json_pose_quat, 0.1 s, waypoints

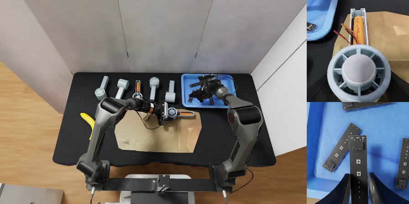R 420 -235 69, 27 2 -96, 20 -98 3, 19. L 323 -65 30, 0 -84 -54, -100 0 -1, 59. Camera -110 30 1013, 46 1 -89, 2 -100 0
{"right": {"position": [0.420, -0.235, 0.069], "rotation": [0.004, 0.986, 0.101, 0.136], "gripper": 0.019}, "left": {"position": [0.323, -0.065, 0.030], "rotation": [0.339, 0.618, -0.622, 0.342], "gripper": 0.059}}

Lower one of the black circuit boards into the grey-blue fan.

{"right": {"position": [0.400, -0.216, 0.084], "rotation": [-0.007, 0.952, 0.279, 0.126], "gripper": 0.014}, "left": {"position": [0.321, -0.065, 0.026], "rotation": [0.339, 0.617, -0.626, 0.334], "gripper": 0.018}}
